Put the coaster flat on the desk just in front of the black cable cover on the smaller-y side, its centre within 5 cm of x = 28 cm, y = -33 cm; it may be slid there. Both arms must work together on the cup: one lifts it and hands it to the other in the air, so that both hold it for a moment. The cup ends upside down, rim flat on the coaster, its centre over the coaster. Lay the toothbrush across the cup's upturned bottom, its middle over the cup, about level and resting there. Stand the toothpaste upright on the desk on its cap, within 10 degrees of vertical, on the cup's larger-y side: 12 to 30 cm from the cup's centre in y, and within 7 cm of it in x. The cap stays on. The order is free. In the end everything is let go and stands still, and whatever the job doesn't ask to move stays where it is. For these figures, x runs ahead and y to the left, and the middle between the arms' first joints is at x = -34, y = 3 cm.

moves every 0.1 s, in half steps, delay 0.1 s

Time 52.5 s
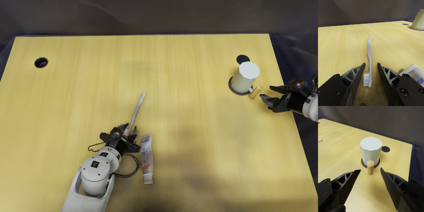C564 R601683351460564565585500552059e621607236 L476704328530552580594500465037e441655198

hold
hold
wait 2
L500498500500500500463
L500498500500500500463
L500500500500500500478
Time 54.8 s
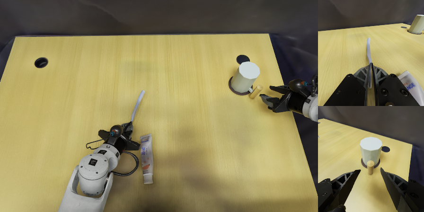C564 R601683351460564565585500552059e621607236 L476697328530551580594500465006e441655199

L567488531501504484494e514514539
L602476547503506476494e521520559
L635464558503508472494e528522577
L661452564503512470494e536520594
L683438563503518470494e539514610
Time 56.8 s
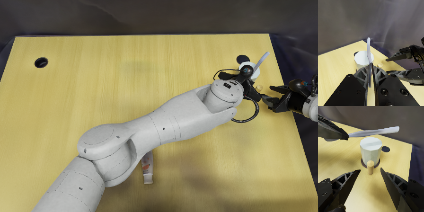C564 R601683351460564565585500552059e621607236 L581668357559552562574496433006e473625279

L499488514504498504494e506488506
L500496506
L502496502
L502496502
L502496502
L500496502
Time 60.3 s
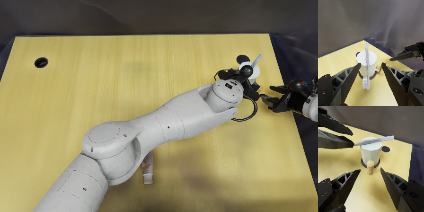C564 R601683351460564565585500552059e621607236 L582670359557552564574499433059e475623279

L498490506
L496498504
L496498504
L498498504
L498498502
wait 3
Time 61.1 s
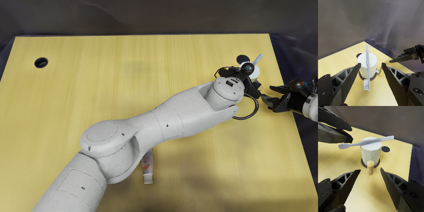C564 R601683351460564565585500552059e621607236 L581668360557551564574500433059e475622280

hold
L498498502e500500500
L492498504498496500500e494498504
L484496503496494498500e486496507
L478494505494492496500e477494511
L468494506494490494500e469494513
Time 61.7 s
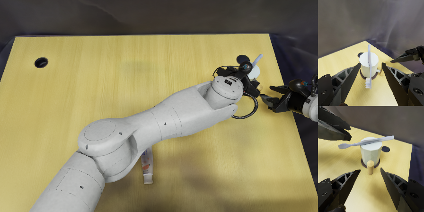C564 R601683351460564565585500552059e621607236 L579667360556552564577497436059e473621281

L460494506492490494500e461492514
L450498502488488495500e455490516
L442502499484484495500e451486516
L436508493482484495500e447482516
L427514487480482499500e441480515
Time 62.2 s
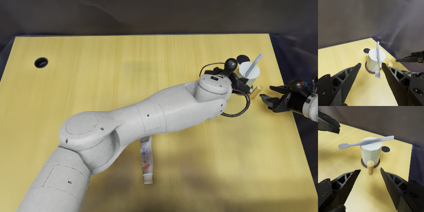C564 R601683351460564565585500552059e621607236 L566668360550558564584484448059e461618284

L417520478476482501500e439478513
L413526466472482503500e435476511
L404532457470480507500e436474507
L402534445468480508500e436474505
L399536433465480510500e434472501
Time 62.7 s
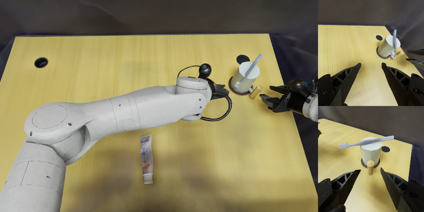C564 R601683351460564565585500552059e621607236 L546675351539574555592476468059e447613287

L393538423465480512500e434472497
L392536413463482514500e436470495
L392532403463484516500e438470491
L397524399463484516500e442472489
L403520395463486516500e447474487
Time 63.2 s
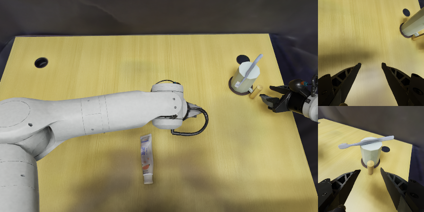C564 R601683351460564565585500552059e621607236 L520684327521593531598481492059e432606286

L409512398465488516500e453476486
L416506402469490517500e457478486
L426500408471490515500e463482486
L438498419475492513500e469484487
L451496436481494511500e474488489
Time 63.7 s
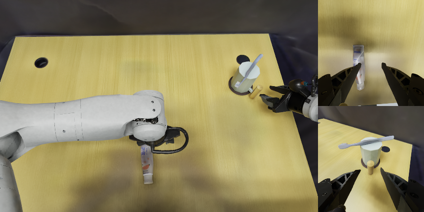C564 R601683351460564565585500552059e621607236 L499686302505600503600494506059e421601282

L464496452486496507500e482492491
L479496471492498504500e488494495
L490498490e496496498
hold
hold
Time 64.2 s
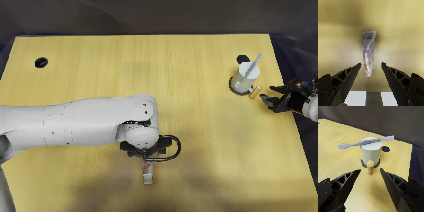C564 R601683351460564565585500552059e621607236 L492685293501600494600500508059e418601281

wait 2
L500536502e508516500
L498604504e518546499
L496626492e522558497
L495576482e514536497
L501522488
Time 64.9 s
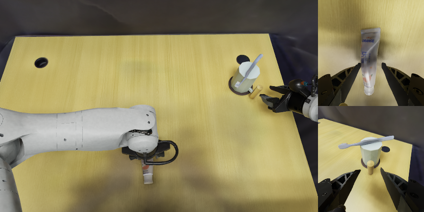C564 R601683351460564565585500552059e621607236 L491702294501600495600500509059e420606280

L504502498
L504502498
L504502498
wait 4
L500500500500500500469
L500500500500500500469
L500500500500500500481
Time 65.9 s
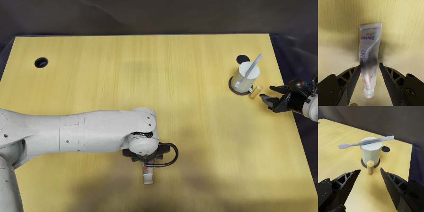C564 R601683351460564565585500552059e621607236 L492703293501600494600500508042e420607280

L500500500500500500492
L500500500500500500492
L500500500500500500492
L500488500
L500476500
L500466504
L498466506
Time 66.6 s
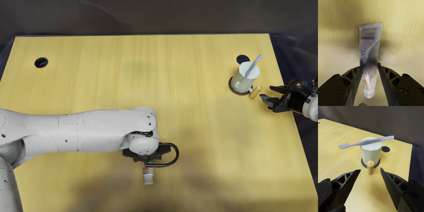C564 R601683351460564565585500552059e621607236 L492701292501600494600500508037e420606280

L498466504
L498480504
L498492506
L496498502
L496498502
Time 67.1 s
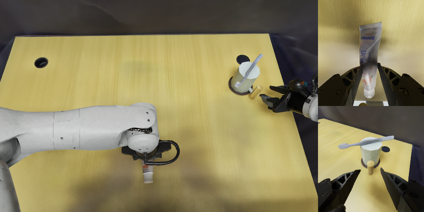C564 R601683351460564565585500552059e621607236 L492696293501600494600500508037e419602281

L498498502
L498498502
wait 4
L510458535516504501490e502478506
L533362598554514499490e503432516
L560276635586524494490e507392518
L555292601574522493490e507402512
L528394539534512498490e506450504
L508474508508502500490
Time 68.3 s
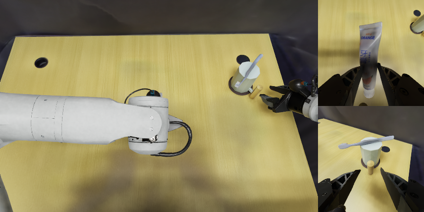C564 R601683351460564565585500552059e621607236 L500660314505591540600497495037e419588283

hold
hold
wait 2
L504502508502500498490e502502500
L511512529506494494490e506508504
L516526553510488492490e516518509
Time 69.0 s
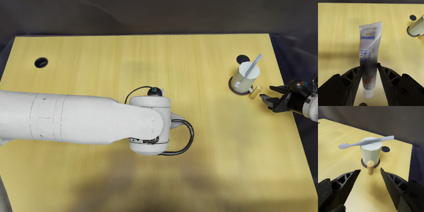C564 R601683351460564565585500552059e621607236 L501660315505591542600496496037e420587283

L520542577514486491490e524528511
L521552599521484487490e529536513
L517560615527482487490e535544514
L512564625533484490490e543552514
L510564629538488492490e550556510
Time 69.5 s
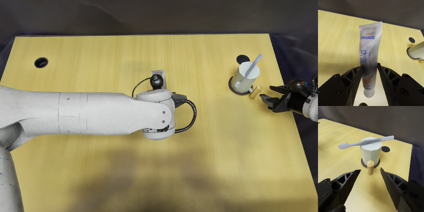C564 R601683351460564565585500552059e621607236 L506670345507577564598483509037e428596286

L508560625544496496490e552560508
L511550615550504500490e554562503
L518540597552510502490e554564499
L529528575550518504490e554562495
L540520552548524508490e551558490
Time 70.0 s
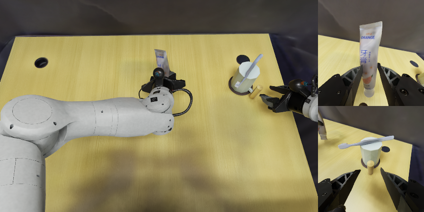C564 R601683351460564565585500552059e621607236 L509678372511543589598480498037e439608287

L549512530546528510490e549554486
L558510509541532512490e545548484
L558510493535532512490e539542484
L551510484528528509490e531534485
L541508482520520507490e523524489
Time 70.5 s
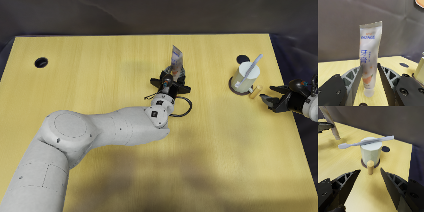C564 R601683351460564565585500552059e621607236 L522678378534509594594495466037e450619284

L525506487512512505490e514516493
L512506493504506502490e506506496
L502504496
L502502498
hold
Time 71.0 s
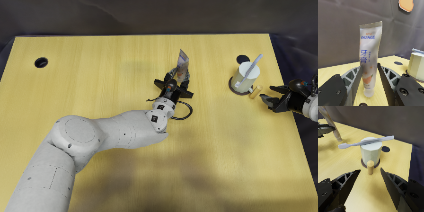C564 R601683351460564565585500552059e621607236 L526679376541503591591500459037e453623283

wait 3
L502512500
L500524500
L500530496
L500524496
L502516498
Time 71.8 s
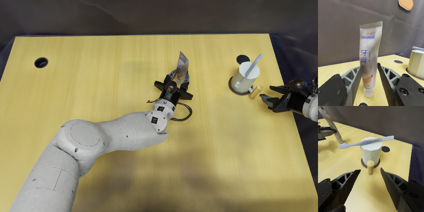C564 R601683351460564565585500552059e621607236 L526682376541503591591500459037e455625281

L500508500498500500518
L500504498498500500518
L500502500500500500513
L496500502
hold
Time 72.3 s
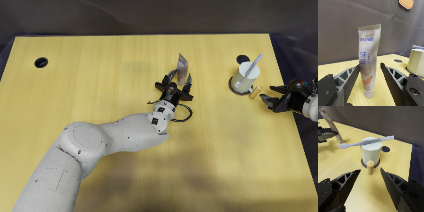C564 R601683351460564565585500552059e621607236 L527684376541503591591500459053e456626281

hold
hold
L494494492500500500506
L491486484500500500506
L489478481e462488506
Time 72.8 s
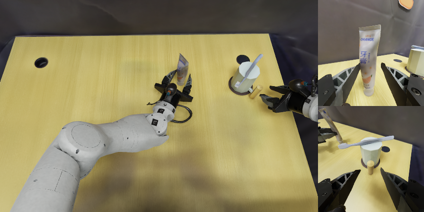C564 R601683351460564565585500552059e621607236 L526683375541503591591500459057e454626281

L489476483e460490504
L485478485
L491482488
L493480488
L491480484
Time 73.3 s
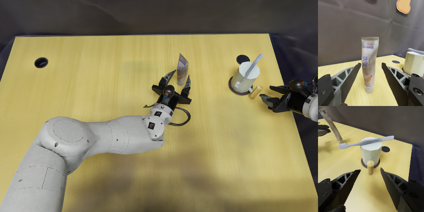C564 R601683351460564565585500552059e621607236 L524679370541503591591499459059e446622282

L489478481
L489478481e468490499
L491478482e468494497
L489486487
L494494494
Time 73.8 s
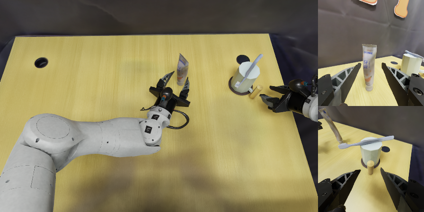C564 R601683351460564565585500552059e621607236 L522674365541503591591500459059e440620283

L498494500
hold
hold
hold
hold
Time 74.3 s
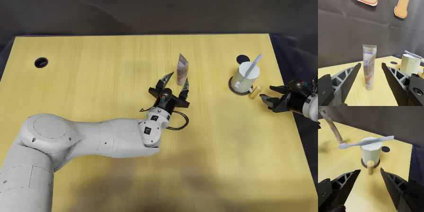C564 R601683351460564565585500552059e621607236 L521674365541503591591499459059e439619283

hold
hold
hold
hold
hold
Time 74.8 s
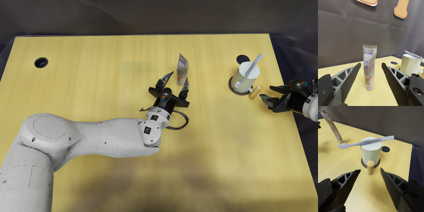C564 R601683351460564565585500552059e621607236 L521673365541503591591500459059e439619283

hold
hold
hold
hold
hold
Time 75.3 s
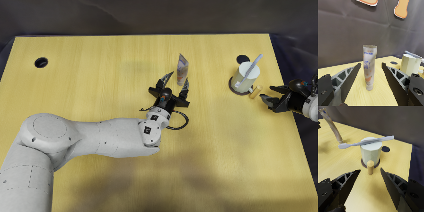C564 R601683351460564565585500552059e621607236 L521673365541503591591500459059e439619283

done
